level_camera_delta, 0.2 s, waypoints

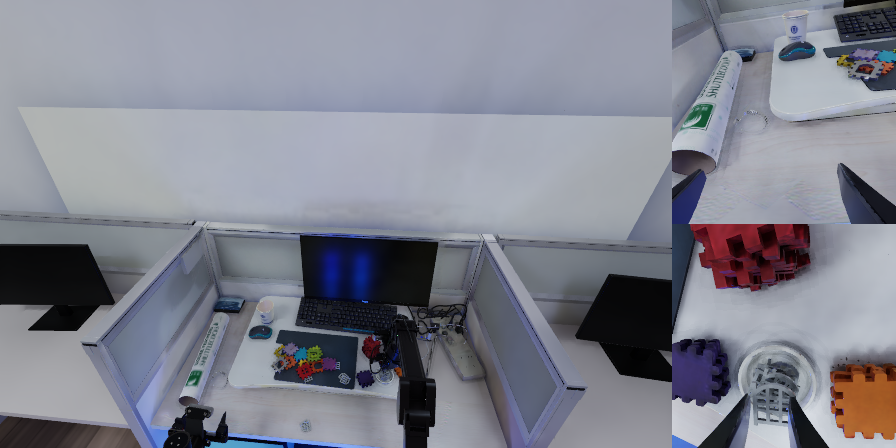R 180 1020 722, -22 97 13, 94 17 30, 27. L -391 1003 552, 7 27 96, 99 7 -9, 87. Camera 1121, 0 50 86, 100 0 0

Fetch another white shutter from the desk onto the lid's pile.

R500504502501501500513 L500500500
